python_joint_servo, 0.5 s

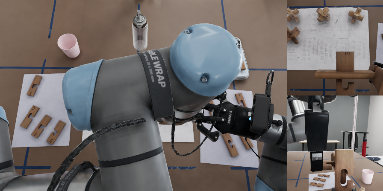R joints 23 -83 97 20 91 14, 344 -146 265, 29 95 -15, 96 -29 3, 28. L joints -20 -159 -102 -52 -101 -75, 307 -85 300, 3 2 -100, -1 -100 -2, 28. Camera 182 -25 809, 34 -1 -94, 0 -100 1
right.servo_j([0.405, -1.456, 1.693, 0.349, 1.596, 0.237])
right.gripper.move(0.028)
left.servo_j([-0.351, -2.777, -1.777, -0.915, -1.762, -1.315])
left.gripper.move(0.028)

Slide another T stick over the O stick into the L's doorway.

right.servo_j([0.484, -1.360, 1.546, 0.512, 1.765, 0.314])
right.gripper.move(0.000)
left.gripper.move(0.000)
